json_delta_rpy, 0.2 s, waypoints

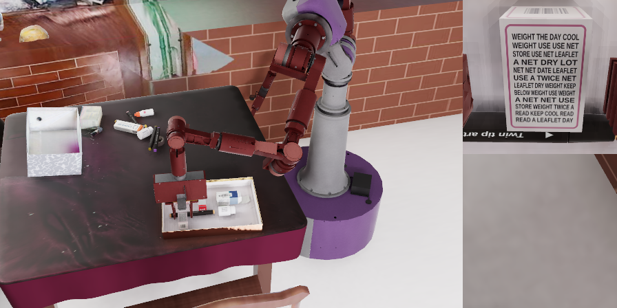R 446 -410 -371, 35 -1 -94, -1 -100 1, 92. L 372 878 53, -1 -1 -100, 93 38 -2, 46. Base. Head 43 48. Camera -151 2147 1344, 22 -76 -61, -96 -27 0

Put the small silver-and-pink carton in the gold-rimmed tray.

{"left": {"position": {"x": 1.9, "y": 1.7, "z": 41.2}, "rotation": {"roll": 0.3, "pitch": -0.6, "yaw": 0.0}, "grip": 0.49}, "head": {"pan": -0.1, "tilt": 0.1}}
